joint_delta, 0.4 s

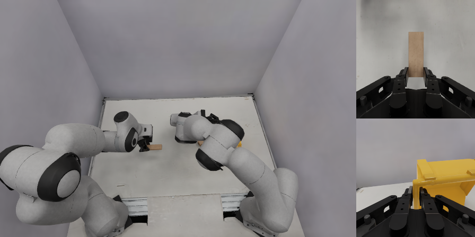R joints 11 53 -28 -97 -37 86 103, 497 -262 110, -4 -99 -13, -99 5 -10, 11. L joints 10 -14 27 -164 -14 156 36, 344 204 131, 2 -23 -97, -100 0 -2, 28. Camera -151 49 1168, 55 -2 -84, -3 -100 1

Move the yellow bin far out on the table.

R405364500426509661400489 L500500500500500500500472
